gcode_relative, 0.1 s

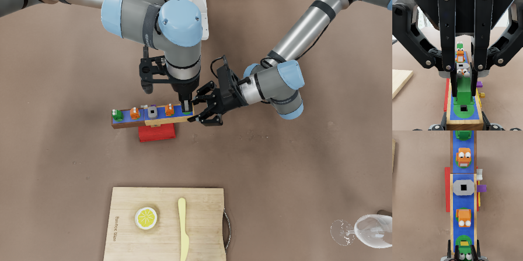R 486 21 154, -1 2 -100, -100 -6 1, 18. L 484 36 98, 6 -86 -51, -100 -7 -1, 49. Camera 848 10 803, -39 5 -92, 5 100 4

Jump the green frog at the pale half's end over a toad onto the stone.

T1 G91 G1 X0.0 Y0.0 Z0.0 A0.0 B0.0 C0.0 S0.3
T2 G91 G1 X0.0 Y0.0 Z0.0 A0.0 B0.0 C0.0 S8.6
